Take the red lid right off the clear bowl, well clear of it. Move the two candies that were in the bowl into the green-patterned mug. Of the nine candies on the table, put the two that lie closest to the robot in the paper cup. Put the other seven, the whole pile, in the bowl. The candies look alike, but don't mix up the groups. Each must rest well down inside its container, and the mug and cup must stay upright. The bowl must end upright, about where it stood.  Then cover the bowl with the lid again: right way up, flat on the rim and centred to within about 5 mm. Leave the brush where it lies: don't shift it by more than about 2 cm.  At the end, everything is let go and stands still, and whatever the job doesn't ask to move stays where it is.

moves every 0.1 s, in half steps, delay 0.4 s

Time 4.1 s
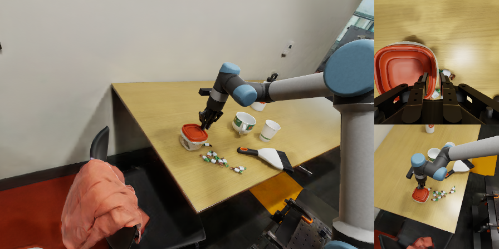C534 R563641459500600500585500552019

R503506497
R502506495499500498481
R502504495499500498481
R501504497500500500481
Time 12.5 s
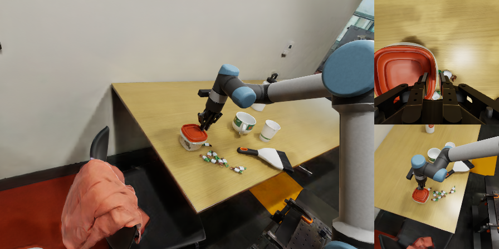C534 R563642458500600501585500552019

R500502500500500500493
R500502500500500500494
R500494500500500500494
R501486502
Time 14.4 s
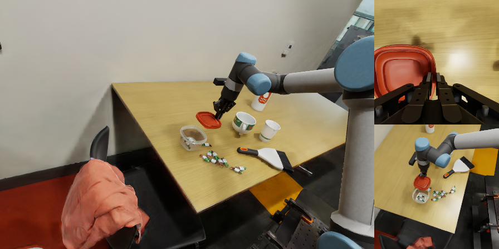C534 R577629470498600502585500552007

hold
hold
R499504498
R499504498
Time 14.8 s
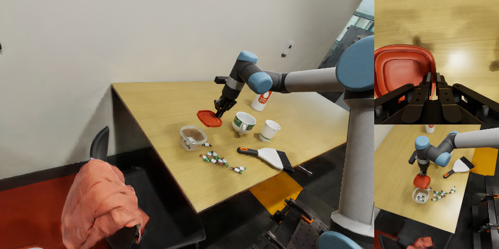C534 R577627471498600503585500552005

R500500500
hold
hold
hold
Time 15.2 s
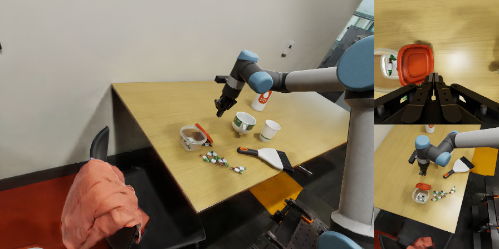C534 R577626471498600504585500552001

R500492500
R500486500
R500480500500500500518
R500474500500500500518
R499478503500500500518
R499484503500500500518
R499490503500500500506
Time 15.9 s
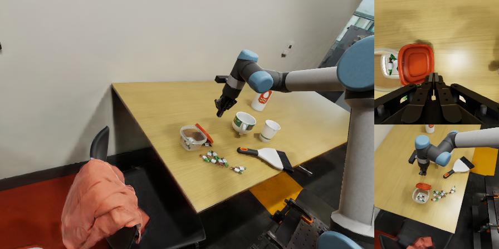C534 R577626471498600503585500552001

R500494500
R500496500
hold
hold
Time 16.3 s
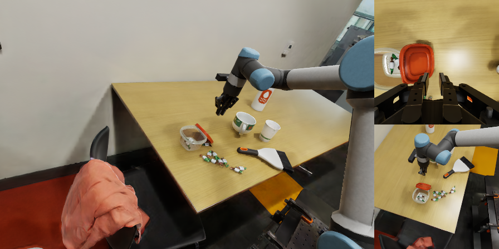C534 R577624471498600503585500552019

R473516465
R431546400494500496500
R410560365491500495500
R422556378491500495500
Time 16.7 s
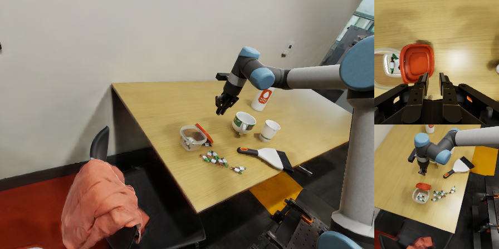C534 R577623471498600503585500552019

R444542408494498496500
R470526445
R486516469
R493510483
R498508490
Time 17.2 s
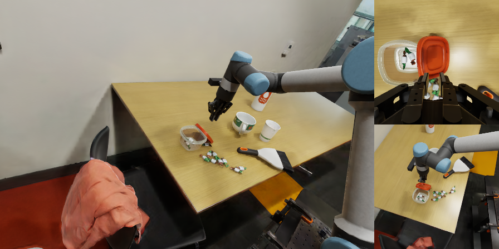C534 R568628459500600501585500552019

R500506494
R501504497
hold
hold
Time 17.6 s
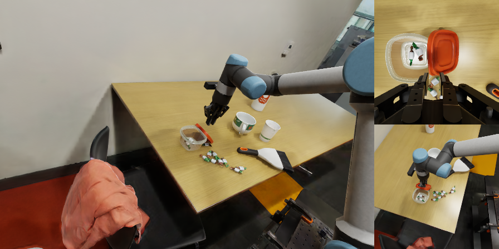C534 R566630454500600500585500553019

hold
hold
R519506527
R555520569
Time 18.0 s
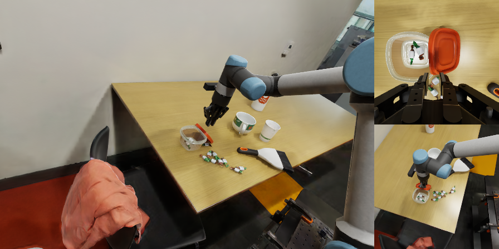C534 R566631454501600500585500553019

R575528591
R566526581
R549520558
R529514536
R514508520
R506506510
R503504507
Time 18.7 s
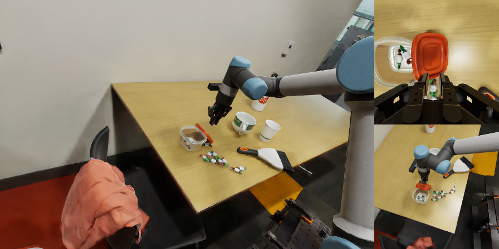C534 R571632461501600500585500553019

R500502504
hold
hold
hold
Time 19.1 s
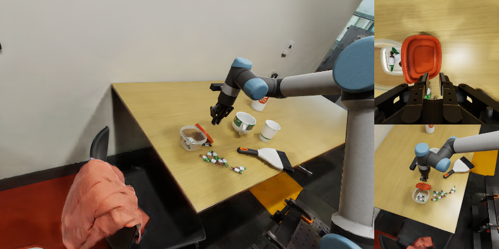C534 R575634464501600500585500553019

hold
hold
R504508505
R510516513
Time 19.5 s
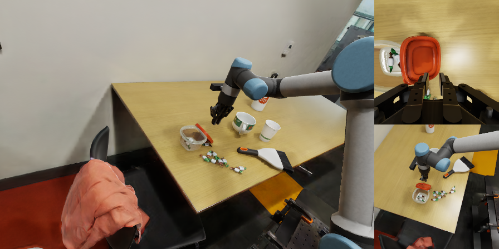C534 R575634465501600500585500553019

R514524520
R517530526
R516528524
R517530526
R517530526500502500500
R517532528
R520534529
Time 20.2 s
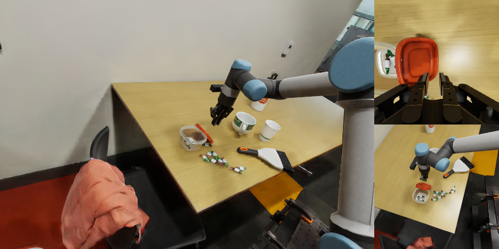C534 R576637467501600500585500553019

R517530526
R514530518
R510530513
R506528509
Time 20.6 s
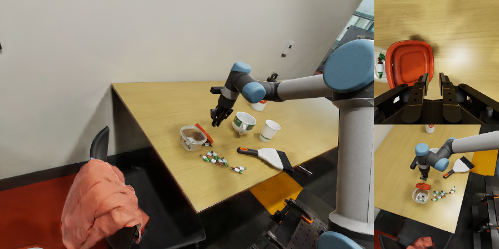C534 R578640470501600500585500552019

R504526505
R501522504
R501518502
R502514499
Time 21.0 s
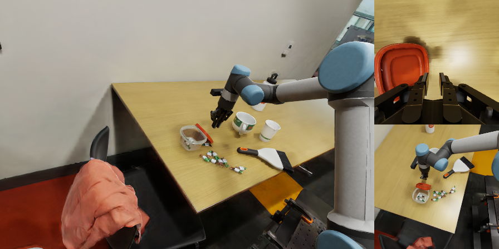C534 R580644472501600500585500552019

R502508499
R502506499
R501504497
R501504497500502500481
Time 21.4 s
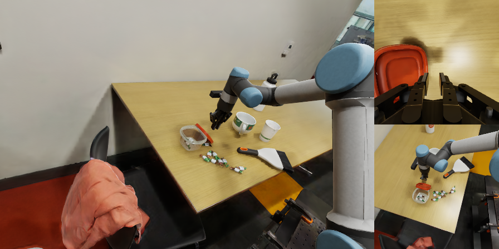C534 R580646473501600500585500552019

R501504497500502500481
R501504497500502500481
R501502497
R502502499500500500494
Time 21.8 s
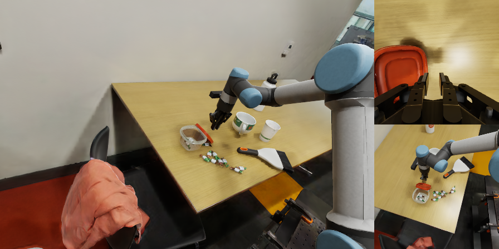C534 R580647473500600500585500552019

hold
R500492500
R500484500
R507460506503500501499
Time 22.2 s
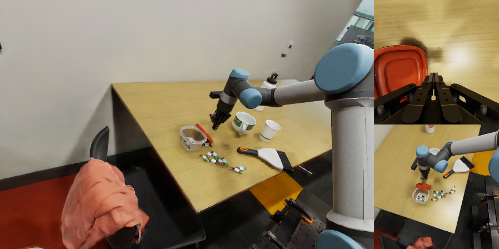C534 R580647473500600500586500551001

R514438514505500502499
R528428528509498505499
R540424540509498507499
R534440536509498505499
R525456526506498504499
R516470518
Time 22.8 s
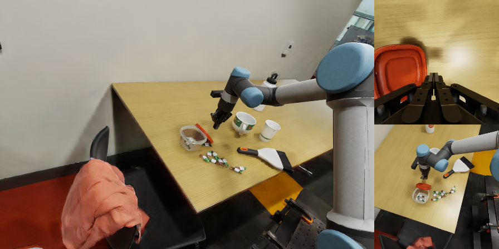C534 R581645473500600501586500551001

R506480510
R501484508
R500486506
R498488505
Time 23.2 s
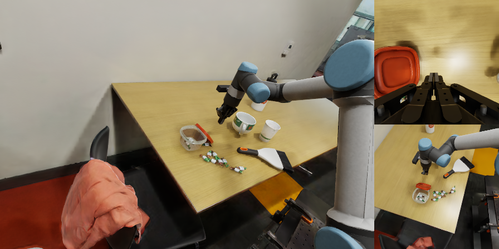C534 R585639477498600503586500552001

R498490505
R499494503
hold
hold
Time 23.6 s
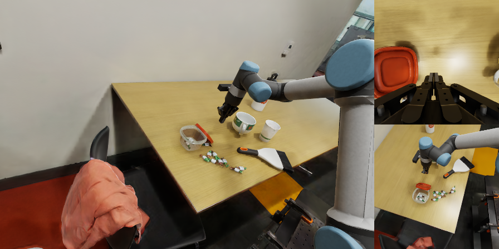C534 R586637478498600504585500552001

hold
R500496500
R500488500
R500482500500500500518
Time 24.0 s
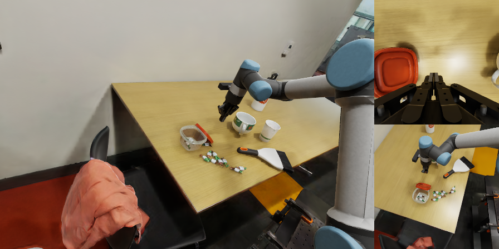C534 R585636478497600505585500552001

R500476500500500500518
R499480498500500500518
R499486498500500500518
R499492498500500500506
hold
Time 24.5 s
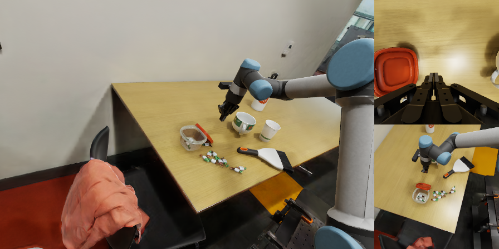C534 R585635478497600505585500552001

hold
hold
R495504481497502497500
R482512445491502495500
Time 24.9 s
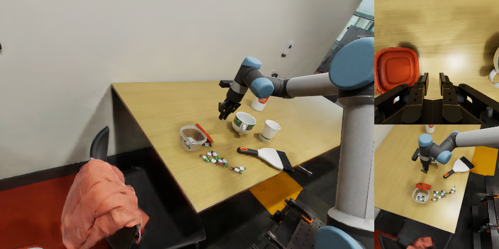C534 R585633478497600505585500552019

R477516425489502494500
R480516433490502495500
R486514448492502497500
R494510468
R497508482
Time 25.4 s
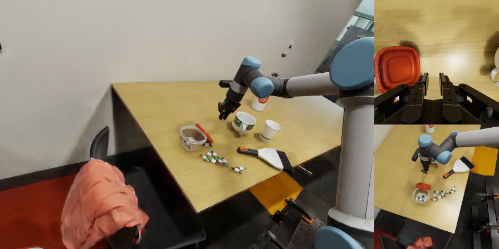C534 R585633476498600504586500552019

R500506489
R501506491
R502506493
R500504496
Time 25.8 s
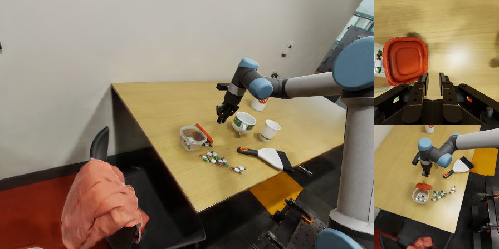C534 R583634470500600500586500551019

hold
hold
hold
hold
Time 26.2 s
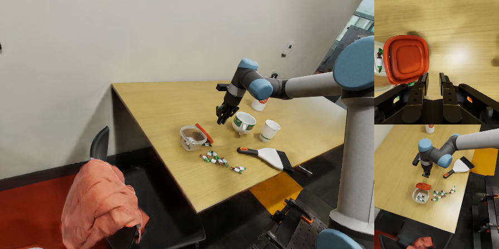C534 R582634469500600500586500551019

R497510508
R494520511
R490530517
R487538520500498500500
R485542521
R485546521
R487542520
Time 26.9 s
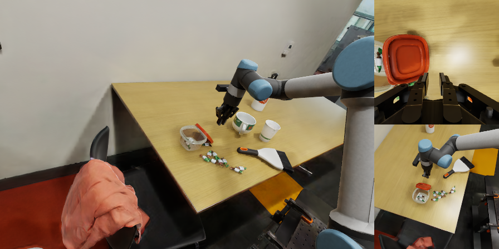C534 R582635469500600500586500551019

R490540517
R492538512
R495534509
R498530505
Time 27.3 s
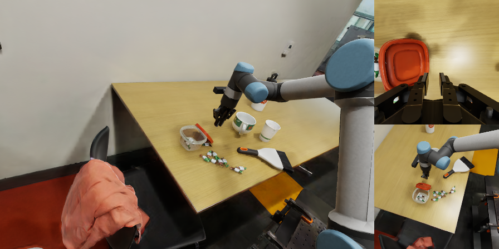C534 R581639470500600500586500551019

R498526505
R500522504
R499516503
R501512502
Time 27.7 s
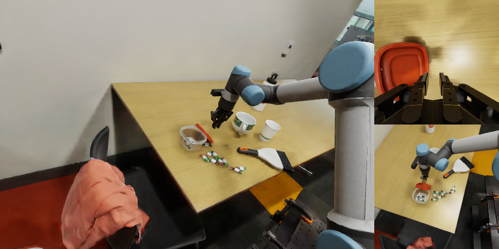C534 R580644472500600500586500552019

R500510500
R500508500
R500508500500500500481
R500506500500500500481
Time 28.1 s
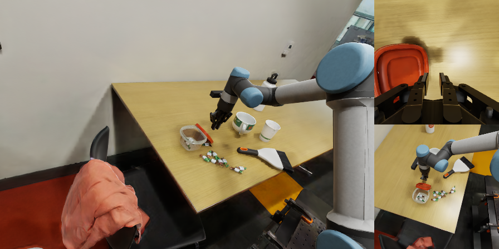C534 R580646472500600500586500552019

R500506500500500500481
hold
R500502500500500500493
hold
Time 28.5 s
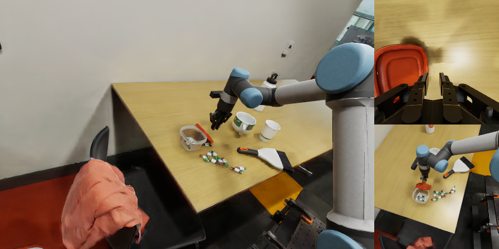C534 R580647472500600500586500552019

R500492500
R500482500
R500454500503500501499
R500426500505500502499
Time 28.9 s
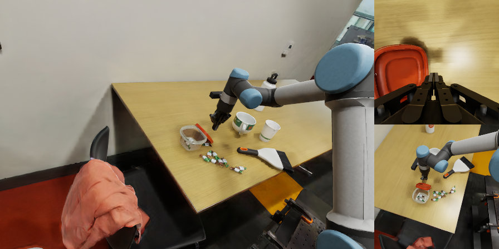C534 R580647472500600500586500552001

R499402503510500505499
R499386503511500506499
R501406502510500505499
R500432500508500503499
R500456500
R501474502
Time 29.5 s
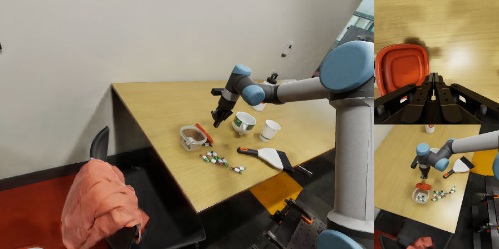C534 R580641472499600501586500552001

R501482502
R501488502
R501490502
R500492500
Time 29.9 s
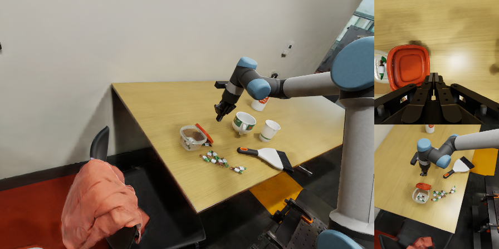C534 R579633472498600505586499552001

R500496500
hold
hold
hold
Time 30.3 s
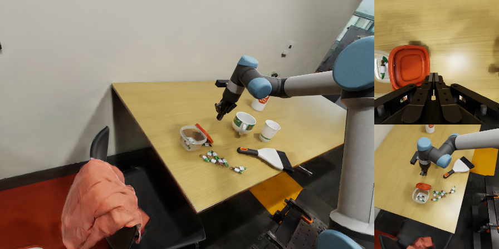C534 R579631473498600505586499552001

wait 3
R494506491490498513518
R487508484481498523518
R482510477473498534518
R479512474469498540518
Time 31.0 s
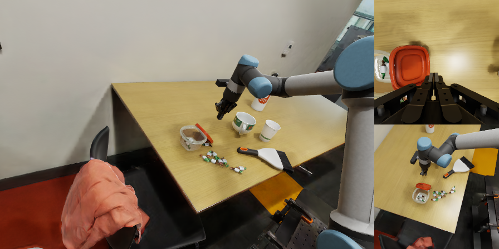C534 R579631473498600506586499552001

R481508479475498534506
R481508479475498534500
R482506481476498531500
R483506483477498528500
